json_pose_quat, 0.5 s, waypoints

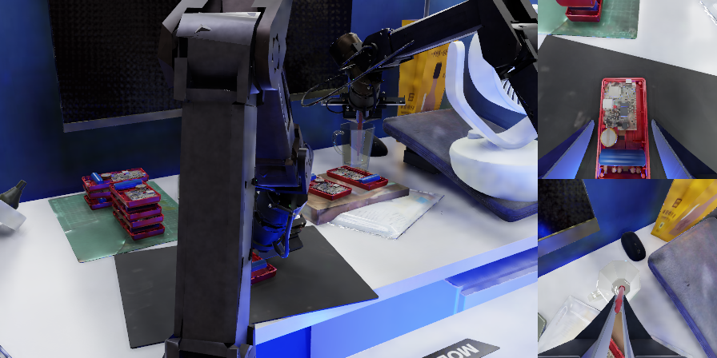R 579 -336 129, 59 -45 -67, -60 -80 1, 9. L 335 93 15, 60 5 -80, 7 -100 -1, 80. Camera -327 438 427, 81 -48 -35, -51 -86 -1
{"right": {"position": [0.579, -0.336, 0.129], "rotation": [0.134, 0.868, -0.284, 0.384], "gripper": 0.009}, "left": {"position": [0.335, 0.093, 0.015], "rotation": [0.017, -0.948, -0.032, -0.315], "gripper": 0.080}}

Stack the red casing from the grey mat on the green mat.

{"right": {"position": [0.579, -0.334, 0.127], "rotation": [0.128, 0.870, -0.283, 0.383], "gripper": 0.031}, "left": {"position": [0.337, 0.092, 0.015], "rotation": [0.014, -0.947, -0.031, -0.318], "gripper": 0.047}}
